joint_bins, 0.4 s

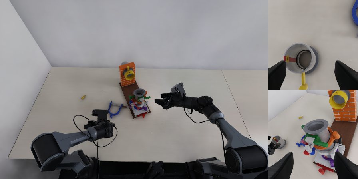R joints 2 78 -47 77 49 -77, 302 -83 244, 40 80 -44, 72 -57 -39, 60. L joints -51 78 -27 46 57 -85, 208 266 95, 42 43 -80, 21 -90 -38, 69. Camera -117 41 929, 57 2 -82, 3 -100 0

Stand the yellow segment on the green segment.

128 128 128 128 128 128 156 130 127 136 131 126 97 181
